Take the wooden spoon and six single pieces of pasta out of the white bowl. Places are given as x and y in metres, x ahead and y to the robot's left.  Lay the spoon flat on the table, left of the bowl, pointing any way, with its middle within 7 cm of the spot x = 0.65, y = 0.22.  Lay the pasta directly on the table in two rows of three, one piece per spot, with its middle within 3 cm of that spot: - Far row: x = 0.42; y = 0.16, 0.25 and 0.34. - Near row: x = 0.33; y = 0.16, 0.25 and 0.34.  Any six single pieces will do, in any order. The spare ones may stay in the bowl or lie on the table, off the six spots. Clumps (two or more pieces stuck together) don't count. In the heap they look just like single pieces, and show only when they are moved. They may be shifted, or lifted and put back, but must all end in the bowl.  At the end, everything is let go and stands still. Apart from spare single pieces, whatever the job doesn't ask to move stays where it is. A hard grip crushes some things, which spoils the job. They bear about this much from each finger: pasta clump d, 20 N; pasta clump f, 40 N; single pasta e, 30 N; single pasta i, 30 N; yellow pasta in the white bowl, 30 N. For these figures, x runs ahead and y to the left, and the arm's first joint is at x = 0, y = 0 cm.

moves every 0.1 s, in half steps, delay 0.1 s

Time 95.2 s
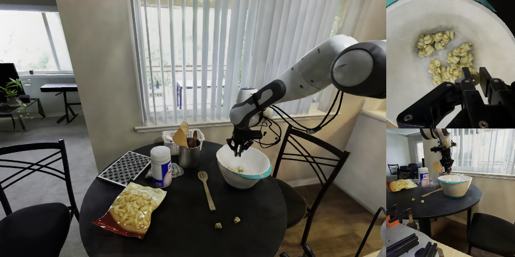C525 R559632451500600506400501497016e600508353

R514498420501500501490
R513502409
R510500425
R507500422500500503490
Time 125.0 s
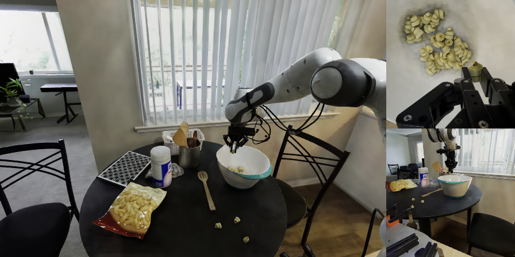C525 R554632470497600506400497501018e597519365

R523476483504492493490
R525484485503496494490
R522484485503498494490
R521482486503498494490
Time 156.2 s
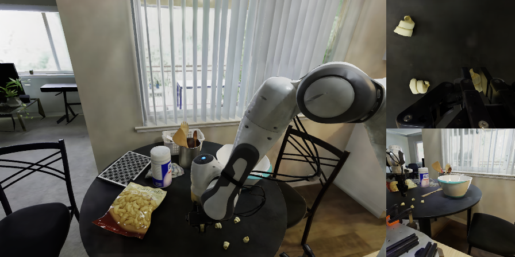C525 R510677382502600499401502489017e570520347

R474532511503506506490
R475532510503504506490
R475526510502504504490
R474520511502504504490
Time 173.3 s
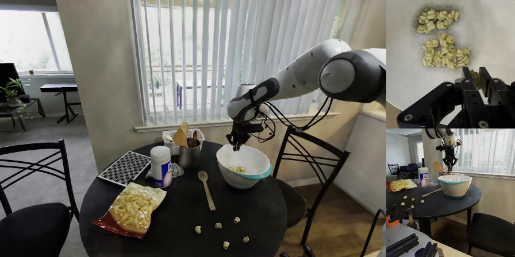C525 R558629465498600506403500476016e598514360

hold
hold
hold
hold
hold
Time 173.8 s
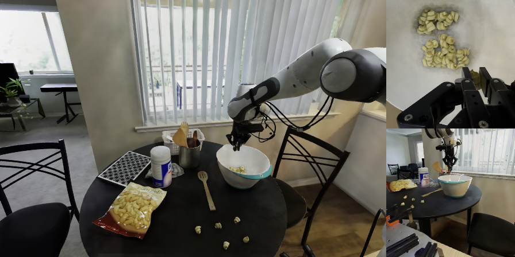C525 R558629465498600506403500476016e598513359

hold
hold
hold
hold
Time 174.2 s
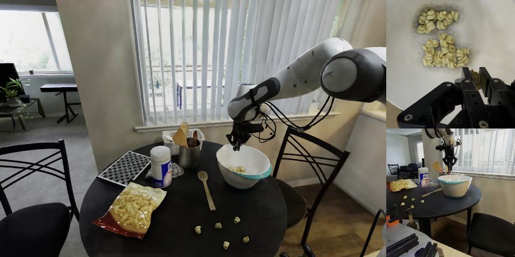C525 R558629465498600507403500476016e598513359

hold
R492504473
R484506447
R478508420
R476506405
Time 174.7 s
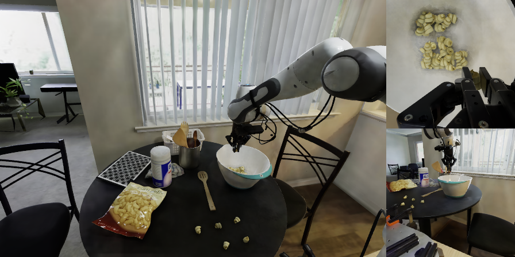C525 R556630460498600507403500476016e598511357

R477502398
R487498423
R487498423497500500490
R487500420
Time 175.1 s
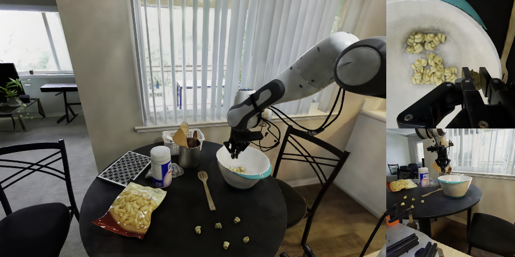C525 R553631446499600506403500476016e598507349

R481504412
R483502427
R478506423
R477510422
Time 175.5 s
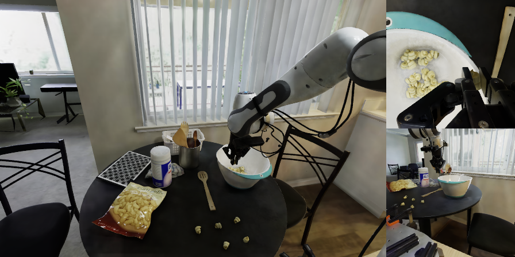C525 R549633435499600505403500476016e598504344

R472516415
R479512432
R475518433499500499490
R473524435
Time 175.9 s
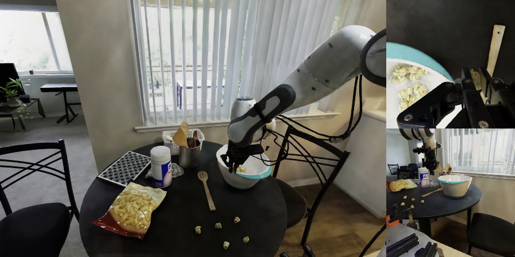C525 R546636425499600505403500476016e598502341

R466532431
R469528445
R468530443
R468532443499500501490
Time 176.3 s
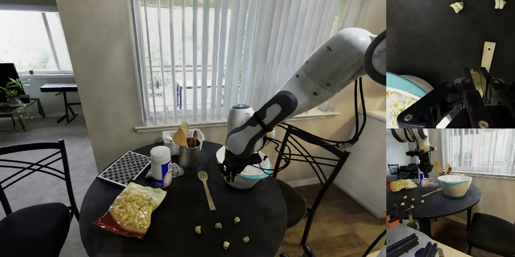C525 R541641414500600504403501476016e596502339

R463538436
R468532449
R467536448
R462542446497502500490
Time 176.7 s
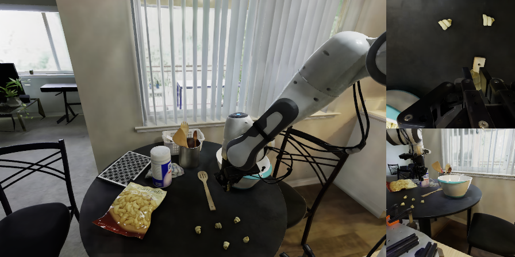C525 R537645405499600504403500476016e595502338

R458548440
R463542452
R462544449
R461546448
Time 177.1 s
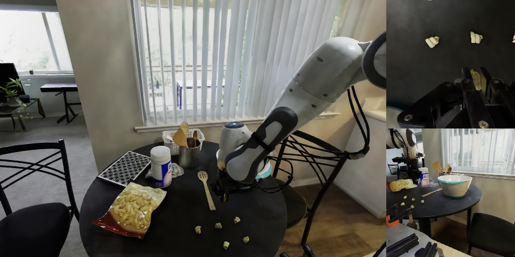C525 R533651396499600503403500476016e591503338

R458550440
R463542452
R461544451497500500490
R458546448
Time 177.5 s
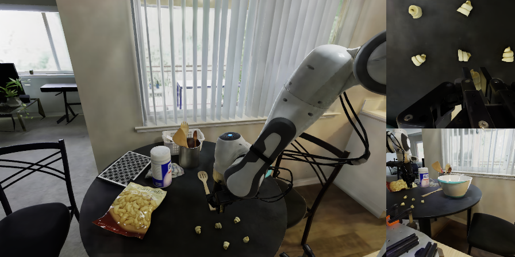C525 R528657387499600503403500476016e587505338

R455552440
R461544451
R462546449496500499490
R461548448
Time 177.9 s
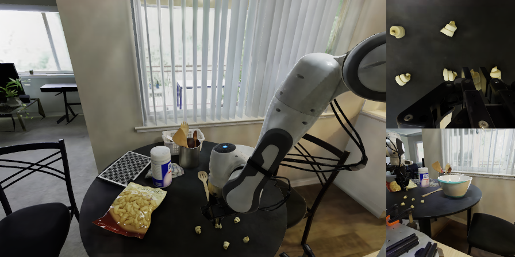C525 R523663377500600502403500476016e582507338

R457552444
R461544456
R463546461
R465544470
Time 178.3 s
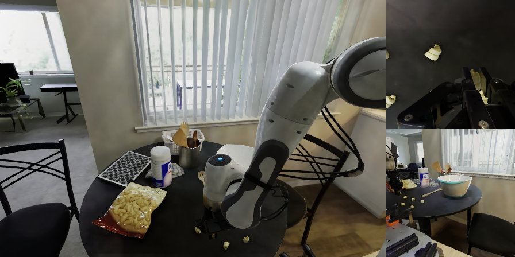C525 R519668367500600501403500475016e577510338

R465544473
R468538484
R471538493
R475538501
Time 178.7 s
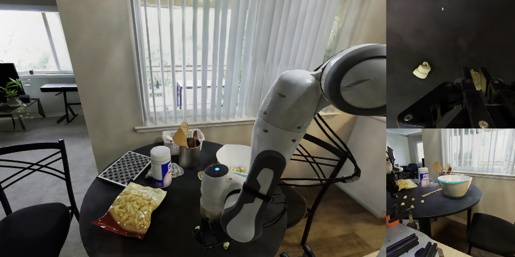C525 R516673362500600501403500475016e573513337

R478538504
R479532505
R480530506
R481530509
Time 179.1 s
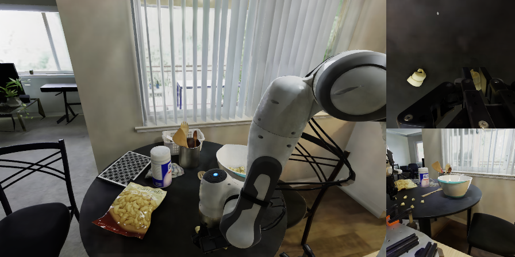C525 R516676361500600501403500476016e570515338

R481530509
R482532511
R482532511
R482526511
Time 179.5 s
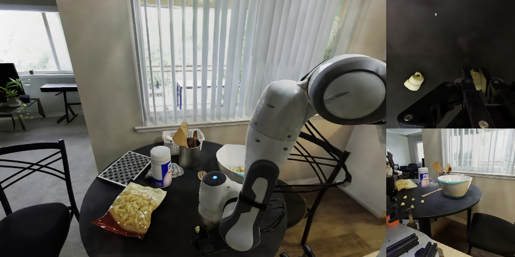C525 R515679361500600501403500476016e568517338

R482520511
R483516509
R483514509
R486512509
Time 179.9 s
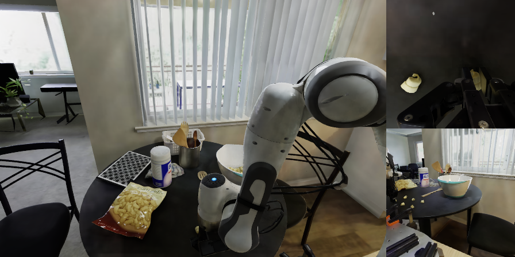C525 R515680361500600501403500476016e567518339

R490510507
R492508506
R492508506
R492508506
R492508506
R492508506
R492508506
R493508505
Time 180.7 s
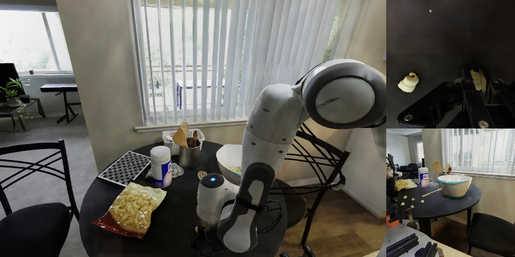C525 R514680361499600501403500476016e566518339

R497506503
hold
hold
hold
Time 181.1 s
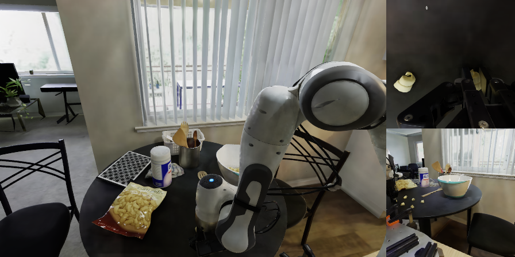C525 R513681362500600501403500476016e566519340

hold
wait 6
R503498500499500499514
R503496500499500499509
R503470500500500500509
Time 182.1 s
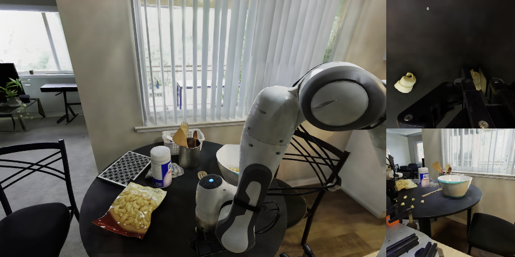C525 R513681362500600501403500476024e566519339

R503446503
R510412512
R522388517
R538368530496498502540
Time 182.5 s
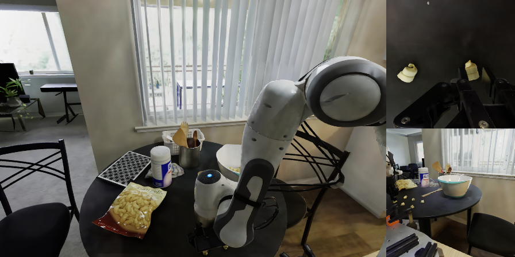C525 R512674364501600502403501477025e571514338

R553358540496496502540
R561354546496496502540
R564354545497494503540
R563356541497494503540
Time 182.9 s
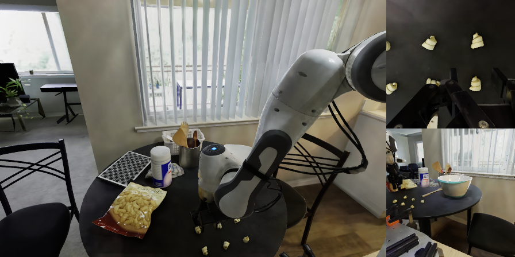C525 R518654373501600502403502477057e585504333

R561358540497492503531
R558364537497492503521
R554370536496492504512
R547392529496494504500
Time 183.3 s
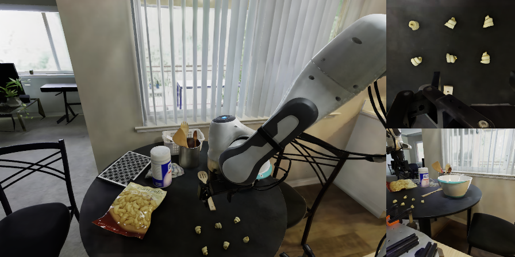C525 R527631382502600502403502475088e600496323

R536412525496494504500
R522446515496494504500
R509474505496494504500
R501492499496496504500
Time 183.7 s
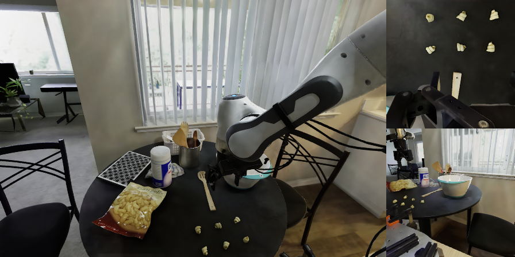C525 R530622385502600502403502475088e606494318

R500502497496496504500
R500502497496496504500
R500502497496496504500
R500502497496496504500
R500502497496496504500
R500502497496496504500
R499502499497496503500
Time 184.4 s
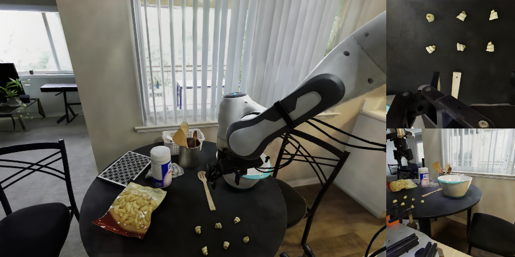C525 R530622385501600501403501474088e607494318

hold
hold
R497502497
hold
